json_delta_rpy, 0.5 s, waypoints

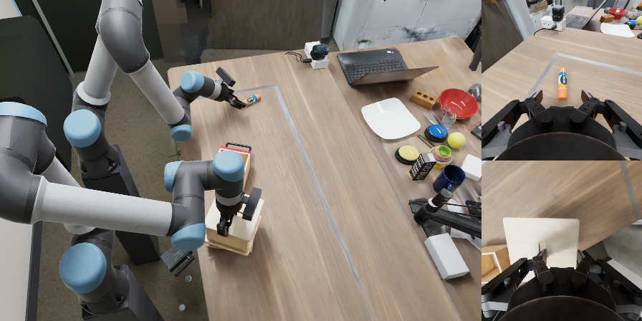R 411 -192 168, -4 -4 -100, -54 -84 6, 65. L 578 405 61, 66 25 -71, 35 -94 0, 85. Camera 325 -704 1220, 13 56 -82, 97 -23 0

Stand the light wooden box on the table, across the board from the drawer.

{"right": {"position": {"x": 22.6, "y": -121.2, "z": -21.1}, "rotation": {"roll": -0.1, "pitch": -0.4, "yaw": 0.0}, "grip": 0.29}, "left": {"position": {"x": 0.0, "y": 0.0, "z": 0.1}}}
